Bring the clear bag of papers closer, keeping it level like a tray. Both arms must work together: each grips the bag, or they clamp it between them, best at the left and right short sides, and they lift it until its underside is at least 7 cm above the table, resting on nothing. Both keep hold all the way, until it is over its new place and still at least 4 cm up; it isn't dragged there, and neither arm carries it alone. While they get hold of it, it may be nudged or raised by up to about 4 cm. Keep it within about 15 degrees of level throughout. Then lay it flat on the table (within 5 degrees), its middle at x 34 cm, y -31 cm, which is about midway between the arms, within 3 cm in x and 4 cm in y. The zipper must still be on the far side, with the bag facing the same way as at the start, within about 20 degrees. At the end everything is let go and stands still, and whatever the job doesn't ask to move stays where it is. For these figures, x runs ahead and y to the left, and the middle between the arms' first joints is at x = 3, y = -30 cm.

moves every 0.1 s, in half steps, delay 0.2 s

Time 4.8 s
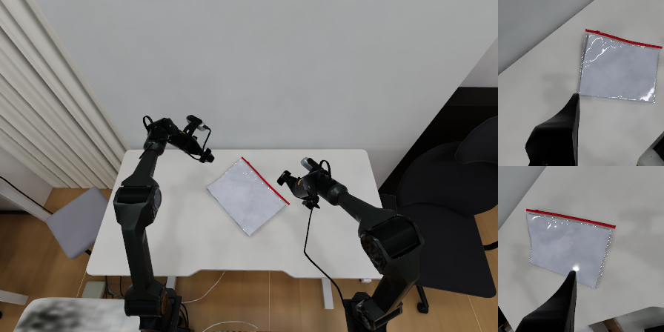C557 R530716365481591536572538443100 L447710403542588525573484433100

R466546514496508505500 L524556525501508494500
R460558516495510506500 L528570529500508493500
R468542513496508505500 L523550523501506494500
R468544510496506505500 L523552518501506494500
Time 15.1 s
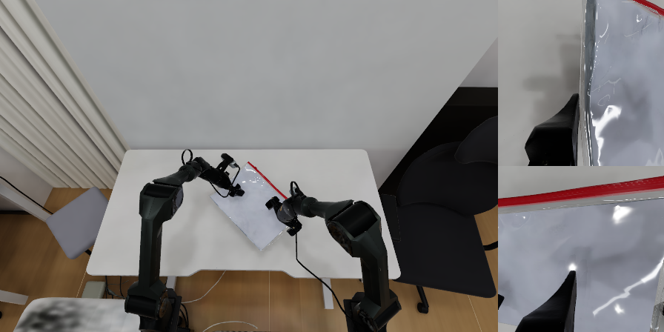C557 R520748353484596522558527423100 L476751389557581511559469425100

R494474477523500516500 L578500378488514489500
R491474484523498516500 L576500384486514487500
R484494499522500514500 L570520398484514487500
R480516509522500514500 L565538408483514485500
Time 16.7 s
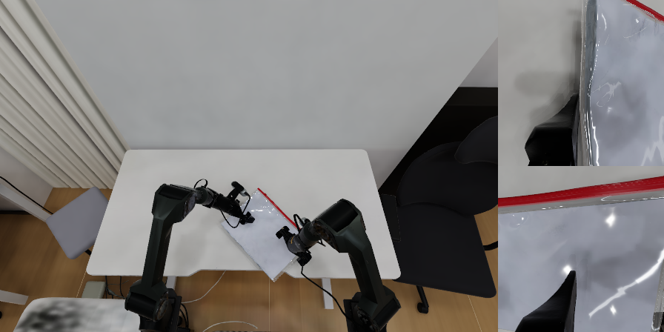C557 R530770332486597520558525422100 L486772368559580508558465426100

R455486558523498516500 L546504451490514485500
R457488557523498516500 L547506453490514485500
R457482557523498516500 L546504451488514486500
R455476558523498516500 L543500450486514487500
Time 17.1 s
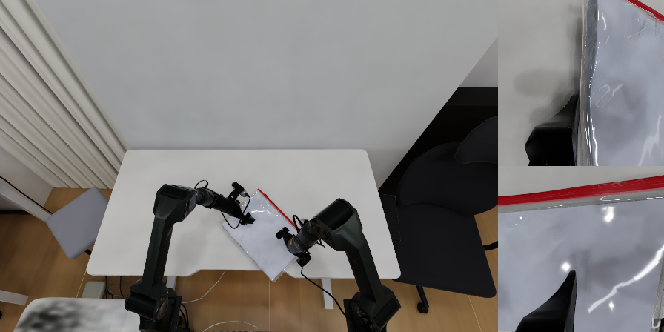C557 R530772332486597520558524422100 L487774368559580509557466426100

R455476558523498516500 L543498450486514487500
R455476558523498516500 L543498450486512487500
R455478558523498516500 L542498449486512487500
R455478558523498516500 L542498449486514487500
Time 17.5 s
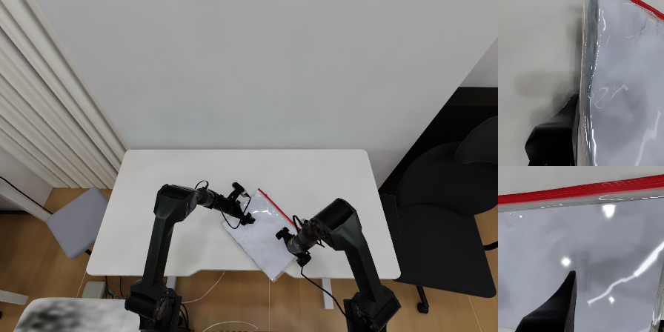C557 R530772332486597520558524422100 L487774368560580509557466425100

R455476558523498516500 L542498449486514487500
R455476558523498516500 L542498449486512487500
R470486541518498512500 L528502463490508490500
R484494523514498510500 L517504479493506493500
R497498507509498506500 L504504495495502496500
R510502490505500504500 L490502510499498498500
R522498472500498500500 L473496524504498502500
R535494456495498496500 L457492537506498505500
R540466448495498496500 L446466535510500508500
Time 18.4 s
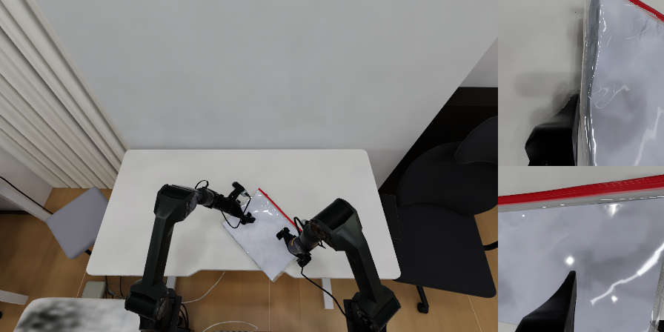C557 R530772332485596522557527422100 L487774369560579509557466425100

R541438447 L441438527511500509500
R530406459506498505500 L441408509513500508500
R527388465511498509500 L443396491512500506500
R522394468514500510500 L450404481509498506500
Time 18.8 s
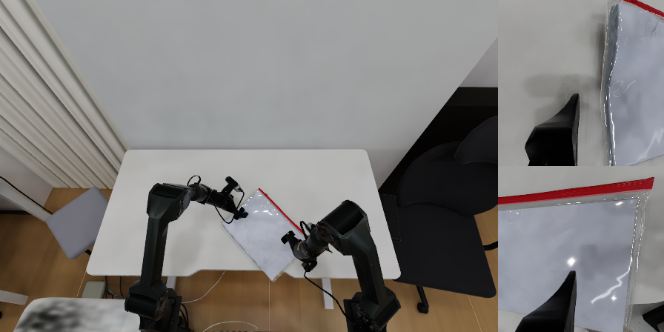C557 R534765326483596524557529423100 L478768374557581514559473424100

R519408472514500510500 L458418478508498504500
R515448480508498504500 L473450485
R513478484 L484478491
R511498485 L492494496
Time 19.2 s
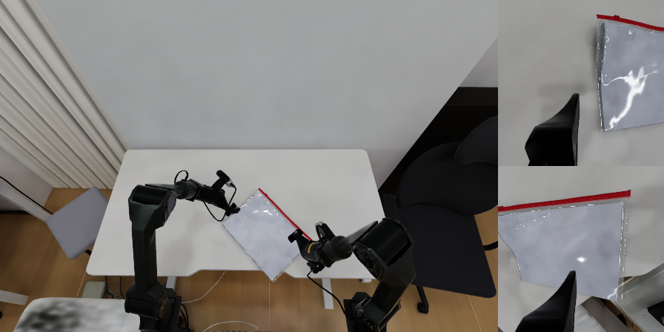C557 R536747322477592533554540426100 L471752372554582520560479422100

R511502485 L495500496
R510504486495498496500 L495498496
R510504486495498496500 L495498496
R511504488 L495498496
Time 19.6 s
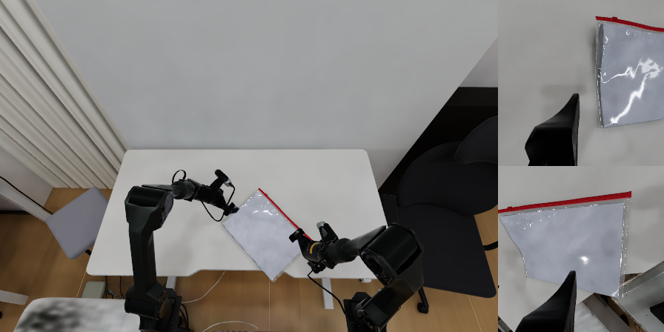C557 R537745322476591534553541426100 L471751372554582520560480422100

R509502489 L493498497
R509502489 L496498498
R509502489 L496498498
R509502489 L496498498
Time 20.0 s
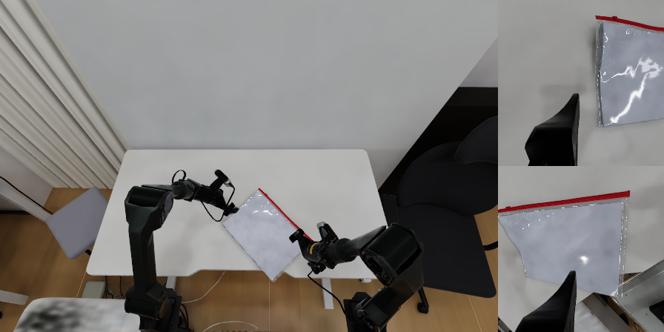C557 R537745322476591533553541426100 L470751372554582520560480422100

R508502490
R508502490
R508502490
R508502490
R508502490
R508502490
R507502493
R507502493
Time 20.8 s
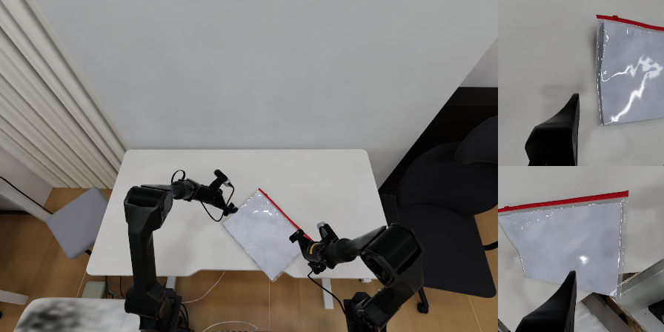C557 R537745321476592533553540426100 L470751372554582520560480423100

R506502491
R506502491
R507502493
R507502493
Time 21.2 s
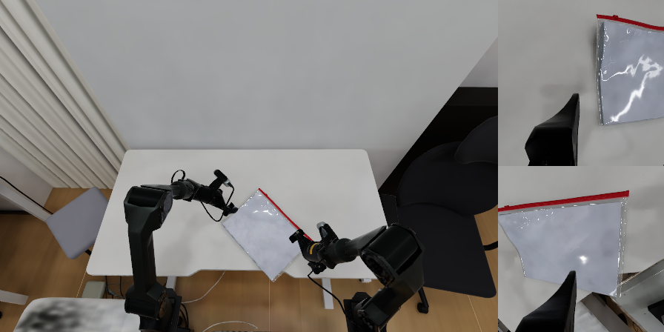C557 R537745321476592533554540426100 L470751372554582520560480423100

R507502493
R506502491
R506502491
R507502493
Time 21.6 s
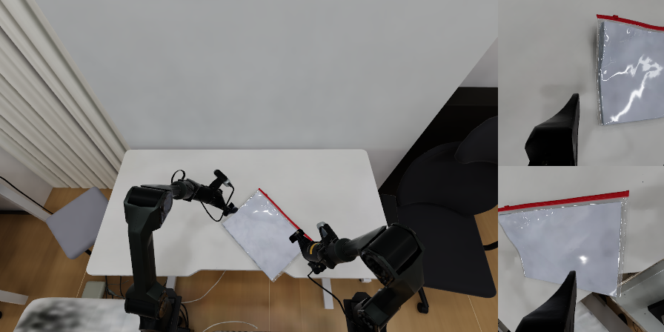C557 R537745321476592533554540426100 L470751372554582520560480423100

R509502492
R507502493
R506502491
R506502491
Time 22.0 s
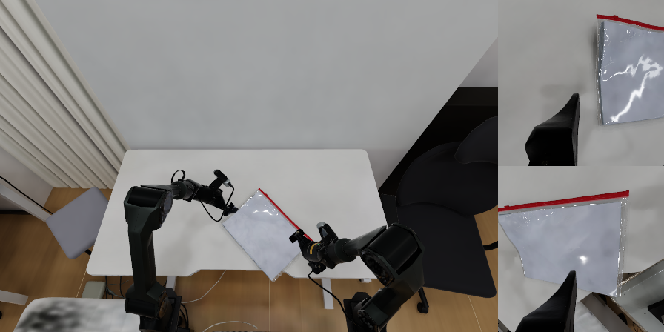C557 R537745321476592533554540426100 L470751372554582520560480423100

R507502493
R507502493
R507502493
R506502491
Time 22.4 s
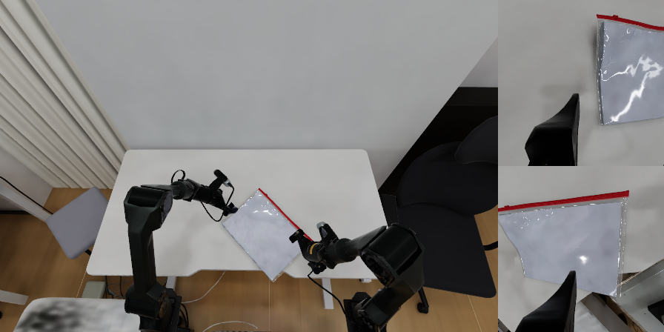C557 R537745321476592533554540426100 L470751372554582520560480423100

done
